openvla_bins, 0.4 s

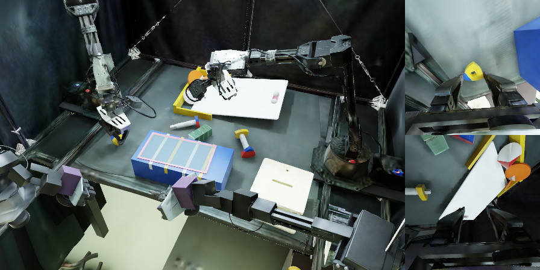R 85 -165 1124, 19 29 94, -47 -81 35, 53. L -311 14 1097, 0 73 68, 70 49 -52, 48. Camera 800, 0 -73 -68

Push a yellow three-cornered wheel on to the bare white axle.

71 160 135 101 112 170 165 108 135 120 127 144 144 19
